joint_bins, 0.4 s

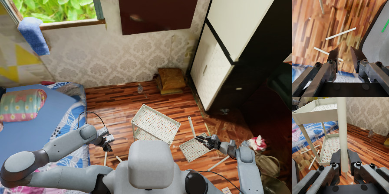R joints -131 34 89 108 55 0 -69, 303 -339 507, 48 79 -38, 85 -53 -3, 14. L joints 67 28 -14 -133 -72 38 33, 243 247 422, -3 -31 -95, -86 -48 18, 24. Camera -101 27 1624, 55 -2 -84, 0 -100 2

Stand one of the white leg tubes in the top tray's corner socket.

140 107 152 157 152 81 156 0 151 109 182 136 120 100 59 64
